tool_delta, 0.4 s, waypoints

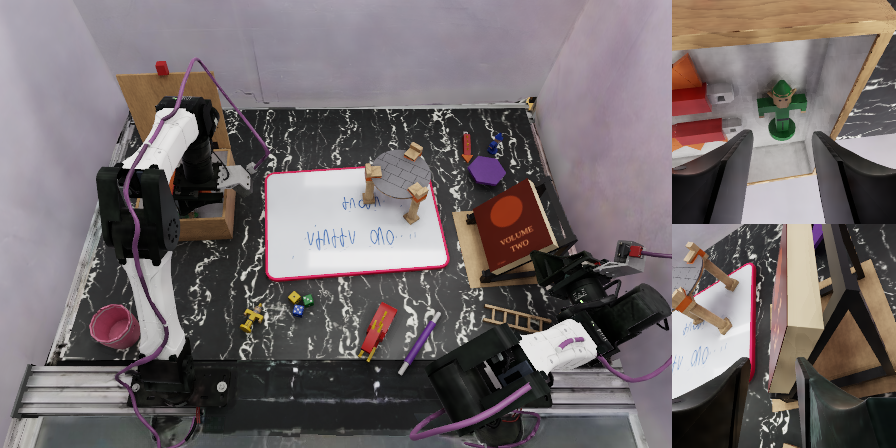R 410 777 388, -11 16 98, 84 54 1, 35. L -324 835 547, -11 98 -16, 8 -15 -98, 47. Camera 930, 1 86 51, 100 -1 0

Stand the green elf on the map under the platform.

R500500500500500500501 L503500530500500500501
